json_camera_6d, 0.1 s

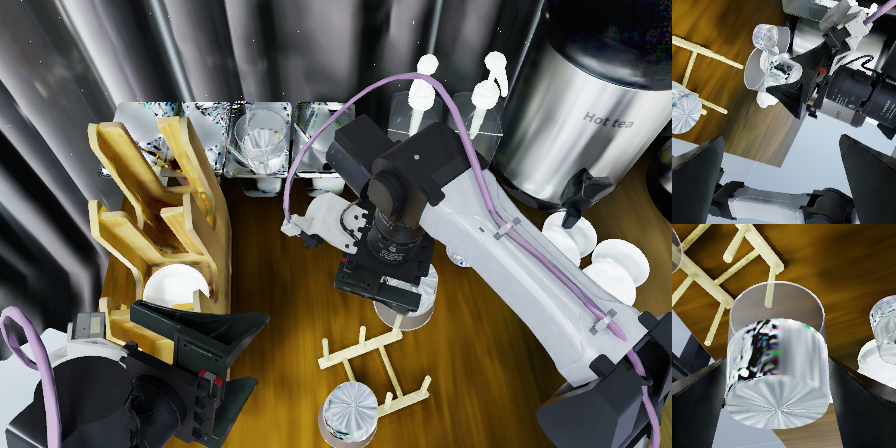R 88 77 676, -10 49 87, 28 -82 50, 72. L -90 129 519, 36 -42 83, 20 -84 -51, 87. Camera 812, 0 -51 -86
{"right": {"position": [0.088, 0.077, 0.676], "rotation": [-0.956, -0.290, 0.052, 0.276, -0.823, 0.496], "gripper": 0.072}, "left": {"position": [-0.090, 0.129, 0.519], "rotation": [-0.911, -0.351, 0.215, 0.202, -0.837, -0.508], "gripper": 0.087}}

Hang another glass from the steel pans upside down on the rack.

{"right": {"position": [0.088, 0.080, 0.675], "rotation": [-0.962, -0.264, 0.067, 0.262, -0.827, 0.497], "gripper": 0.030}, "left": {"position": [-0.090, 0.129, 0.519], "rotation": [-0.911, -0.352, 0.215, 0.203, -0.836, -0.510], "gripper": 0.087}}
